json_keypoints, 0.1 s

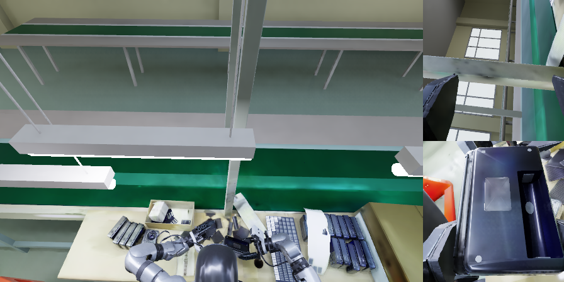R 186 -98 128, -8 92 -38, 87 -13 -48, 70. L 272 22 139, 52 -85 9, 0 -10 -99, 79. Camera -96 22 1073, 69 2 -72, 3 -100 0
{"right": {"points": [195.4, -208.8, 173.4, 147.0, -92.5, 149.6, 225.2, -104.0, 105.8]}, "left": {"points": [210.2, 123.8, 128.2, 271.9, 16.4, 89.6, 272.4, 26.8, 187.8]}}

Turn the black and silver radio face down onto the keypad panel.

{"right": {"points": [184.9, -212.8, 172.4, 156.3, -100.9, 131.6, 200.9, -107.6, 111.7]}, "left": {"points": [207.9, 120.6, 129.5, 269.1, 14.0, 87.5, 277.6, 26.7, 186.1]}}
